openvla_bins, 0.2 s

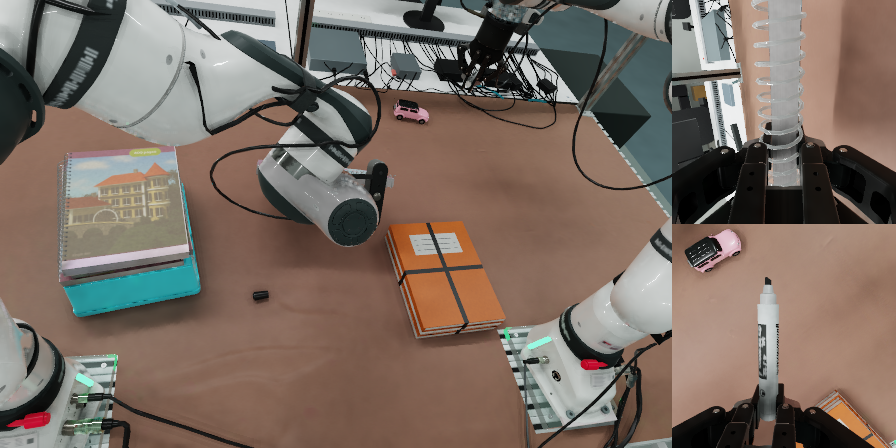R 338 -354 1066, -23 65 72, 83 52 -20, 16. L -29 -104 881, -14 -29 95, -13 95 27, 21. Camera 865, 18 -60 -78

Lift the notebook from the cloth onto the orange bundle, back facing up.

128 128 128 128 128 128 0 128 128 128 128 128 128 0
